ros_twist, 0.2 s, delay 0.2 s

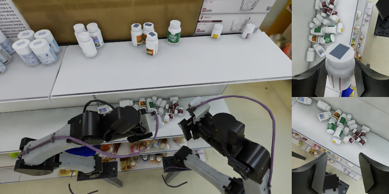R 91 -202 369, 83 40 -39, 49 -86 15, 60. L 89 -29 349, 37 -68 -64, -92 -19 -33, 46. Camera -162 -29 911, 57 -4 -82, -8 -100 -1

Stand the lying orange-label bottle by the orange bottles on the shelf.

right_twist: {linear: {x: 0.041, y: 0.028, z: -0.139}, angular: {x: -0.18, y: 0.27, z: -0.06}}
right_gripper: {position: 0.061}
left_twist: {linear: {x: -0.021, y: 0.001, z: 0.145}, angular: {x: -0.37, y: -0.09, z: 0.06}}
left_gripper: {position: 0.002}
